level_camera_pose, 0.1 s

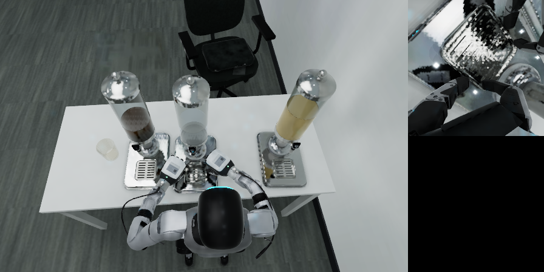R 6 1092 430, -43 89 13, -65 -40 64, 19, tips 11 115 167, 7 154 174, -1 112 104, -22 117 102, -41 127 102. L -94 1094 426, 40 88 27, 43 -44 79, 19, tips 13 115 161, 20 156 174, 17 112 102, 38 117 97, 57 126 94. Camera 1145, 0 87 48, 100 0 0
R501773357457589513435460564019t500500500i500500500m500500500r500500500l500500500 L477773356540588527543456579019t500500500i500500500m500500500r500500500l500500500

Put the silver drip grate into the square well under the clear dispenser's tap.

R498771356454588513434457561016 L477772357541587528543455578016t500499500
